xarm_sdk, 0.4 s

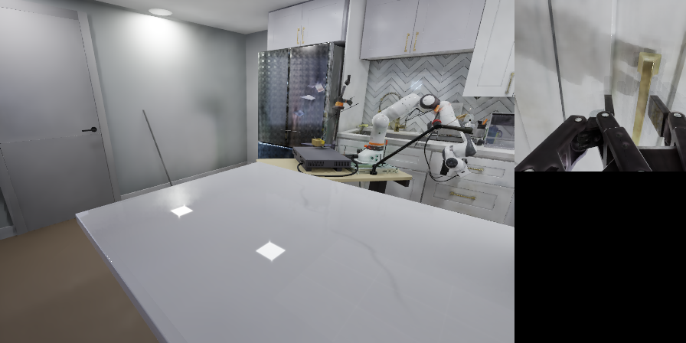R 576 -279 -156, 85 43 -30, 24 19 95, 38. Camera -1255 -1826 404, 13 94 -31, 99 -14 0
arm.set_servo_cartesian([576.2, -279.2, -156.3, 107.7, 3.3, 118.0])
arm.set_gripper_position(373)

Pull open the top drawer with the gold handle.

arm.set_servo_cartesian([574.9, -274.2, -147.1, 107.9, 3.1, 118.7])
arm.set_gripper_position(374)
